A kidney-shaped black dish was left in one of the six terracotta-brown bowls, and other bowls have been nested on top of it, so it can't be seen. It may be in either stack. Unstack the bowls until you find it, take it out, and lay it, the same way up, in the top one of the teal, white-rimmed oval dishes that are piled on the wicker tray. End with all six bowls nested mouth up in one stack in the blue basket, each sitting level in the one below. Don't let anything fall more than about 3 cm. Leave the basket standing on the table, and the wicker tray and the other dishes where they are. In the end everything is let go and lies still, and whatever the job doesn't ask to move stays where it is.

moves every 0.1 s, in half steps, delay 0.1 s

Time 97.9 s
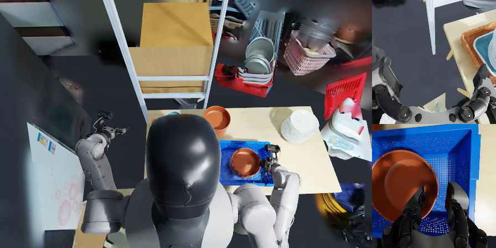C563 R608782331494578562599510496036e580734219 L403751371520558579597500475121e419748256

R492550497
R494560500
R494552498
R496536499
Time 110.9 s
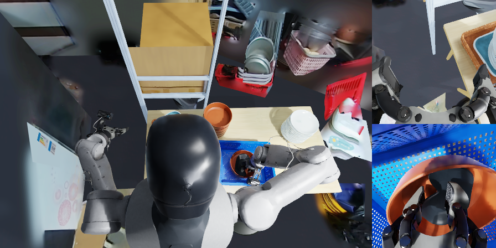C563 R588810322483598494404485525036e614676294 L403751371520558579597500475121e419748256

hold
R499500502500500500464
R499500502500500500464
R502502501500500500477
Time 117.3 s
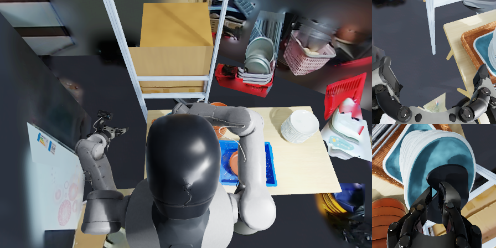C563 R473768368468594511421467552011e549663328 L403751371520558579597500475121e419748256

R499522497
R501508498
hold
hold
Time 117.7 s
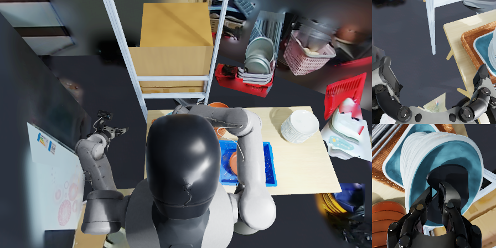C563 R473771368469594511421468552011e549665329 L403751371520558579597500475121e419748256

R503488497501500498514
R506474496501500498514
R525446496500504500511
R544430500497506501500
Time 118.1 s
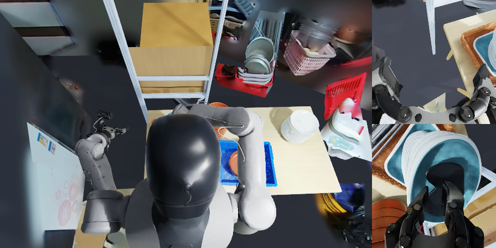C563 R475768367470595511421468552023e550662328 L403751371520558579597500475121e419748256

R569448514494528500500
R582472525492548499500
R585490524489558496513
R578492524486564498513
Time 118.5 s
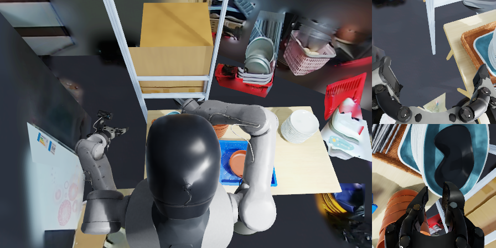C563 R489759371473595513436472572026e560655325 L403751371520558579597500475121e419748256

R575492523487564502507
R577494523489564503500
R577494521488564504500
R575494521487564506500
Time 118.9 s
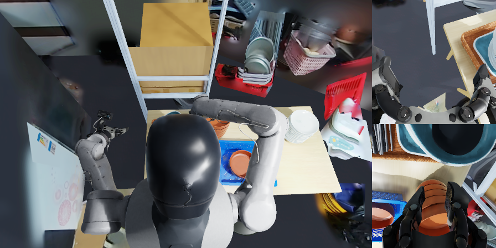C563 R504758376479597516478480595036e567653323 L403751371520558579597500475121e419748256

R577494521487564506500
R575494523489564509500
R576492525492566510500
R576492525492566510500
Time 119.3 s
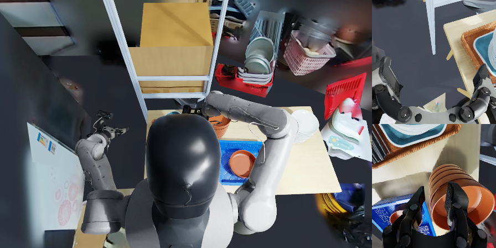C563 R519757380481597517526488596036e576653320 L403751371520558579597500475121e419748256

R575494521494566513500
R575494523495568515500
R576494519495566515500
R573494520498566514500
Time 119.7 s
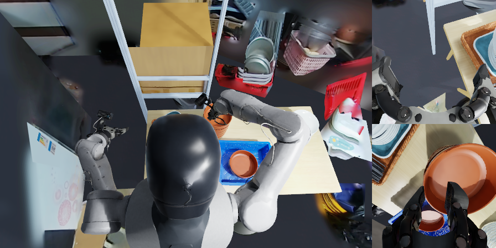C563 R534755385482596523570497571036e586655316 L403751371520558579597500475121e419748256

R573494520499566515500
R572496519501566515500e554524471
R575494521504562514500e552526471
R573496520504558514500
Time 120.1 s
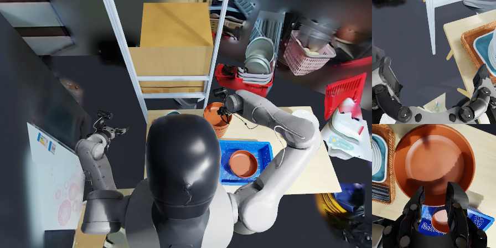C563 R550753391486594532596504529036e595658311 L403751371520558579597500475121e419748256

R572500518503538509500
R568502518502520507500
R544514513499510502500
R520528502
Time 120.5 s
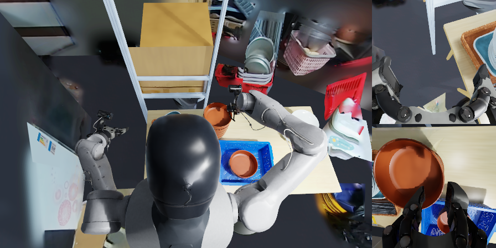C563 R563753395489592537599509506036e601661307 L403751371520558579597500475121e419748256

R501522496
R499510496
hold
hold
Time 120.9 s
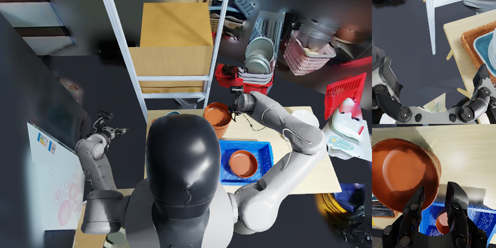C563 R565756395490593537599509505036e601663308 L403751371520558579597500475121e419748256

R498516499
R498530499
R499550497
R499562496499500502500
R498554493
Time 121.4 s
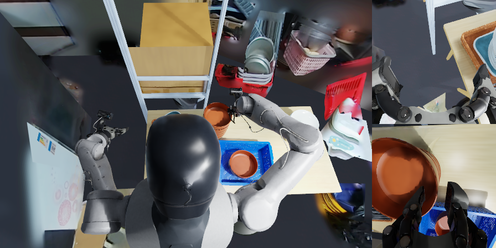C563 R565764396490592537599509505036e600665309 L403751371520558579597500475121e419748256

R497540495
R496518499
R496506499
hold
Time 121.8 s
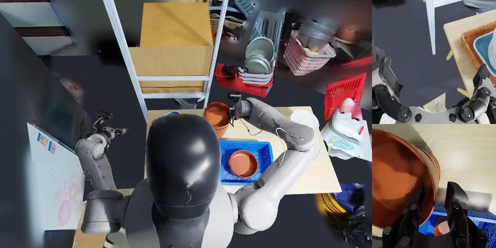C563 R565769395490592537599509505036e600668311 L403751371520558579597500475121e419748256

hold
hold
hold
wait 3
R500500500500500500464
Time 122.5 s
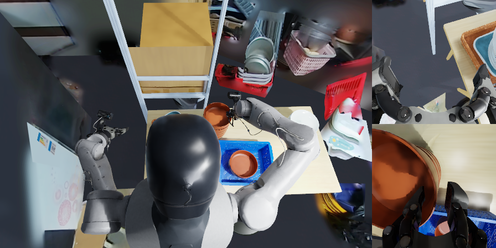C563 R564769395489592537599510505036e600668311 L403751371520558579597500475121e419748256

R500500500500500500464
R500500500500500500479
R501500498500500500490
R501500498500500500490
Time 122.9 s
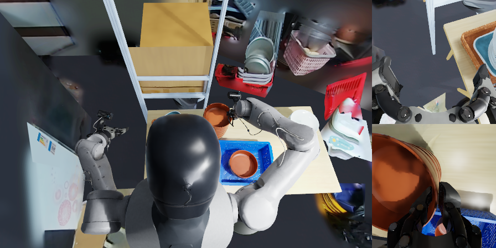C563 R564769395489592537599510505010e600668311 L403751371520558579597500475121e419748256

R501500498500500500490
R501484498
R500468500
R505430497
R508402488
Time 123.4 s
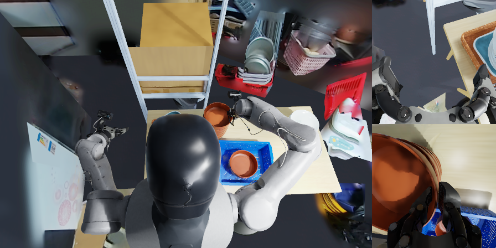C563 R564765394489593536599510505010e601666309 L403751371520558579597500475121e419748256

R523424449
R537462407
R545502378
R540514378
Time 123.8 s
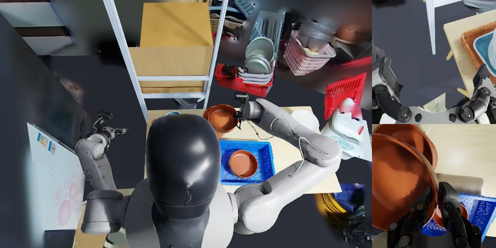C563 R570754380490593536600508505010e611664294 L403751371520558579597500475121e419748256

R539520376
R538516386
R511506434501502509490
R500506435504504512490
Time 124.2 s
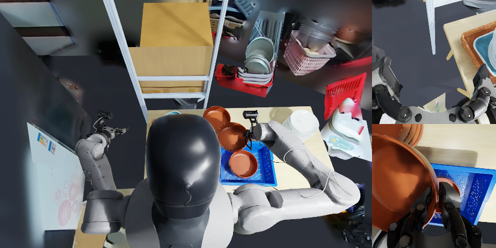C563 R581758357492594534600506506010e622683266 L403751371520558579597500475121e419748256

R526512401504502506490
R531540380503508511490e439614334
R539556382500506506490
R526572420
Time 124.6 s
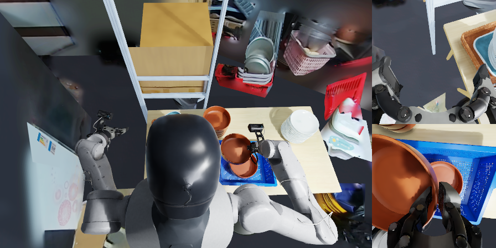C563 R586764336489592537599509507010e614710240 L403751371520558579597500475121e419748256

R512582458497506501490
R502566480
R499546489
R501520498
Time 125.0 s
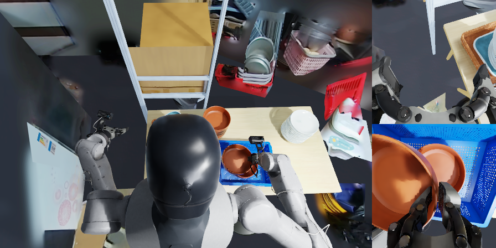C563 R588776330489592537599510504010e609713230 L403751371520558579597500475121e419748256

R501506498
hold
hold
R516510503
R532518506
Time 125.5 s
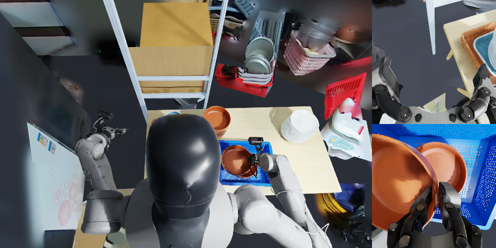C563 R588778330489592537599510505010e609713230 L403751371520558579597500475121e419748256

R561536507
R581548510
R571556507
R549558506
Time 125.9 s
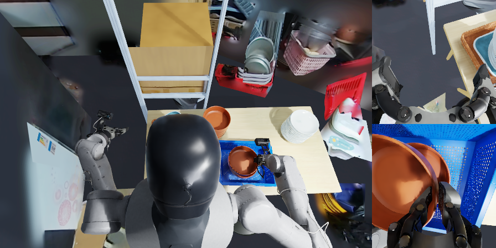C563 R600786332489592537599510505010e610713231 L403751371520558579597500475121e419748256

R522550503
R508540501
R499520502
R499504502
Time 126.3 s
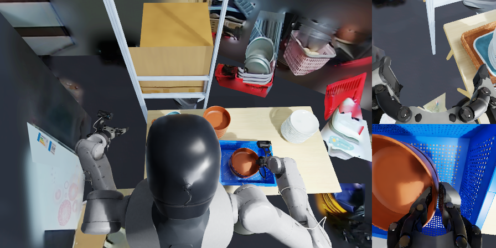C563 R605795332489592537599510504010e610714233 L403751371520558579597500475121e419748256

R501498504
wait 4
R500486500500500500527
R500470500500500500527
R495438509502500501520
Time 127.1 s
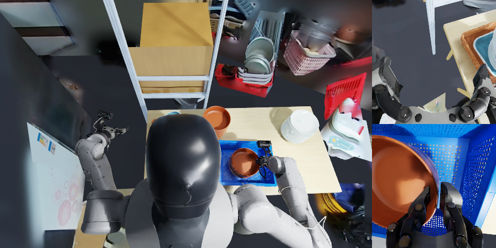C563 R605793332489593536599510504024e611714234 L403751371520558579597500475121e419748256

R491418514
R468426553
R447444584
R433458602
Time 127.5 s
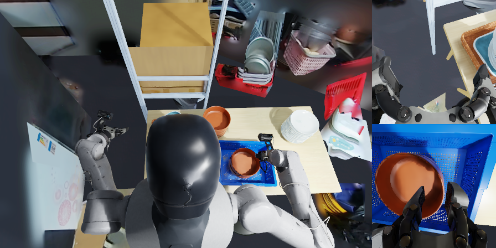C563 R601780339489592537599511502036e613711238 L403751371520558579597500475121e419748256

R433468606
R441472601
R470478566501496496500e503494575
R467472575e479546571
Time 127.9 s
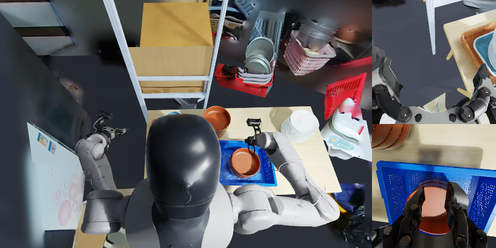C563 R588774359489593536599510505036e618707263 L403751371520558579597500475121e419748256

R441474596
R419466617
R417464618505500504500
R421466611
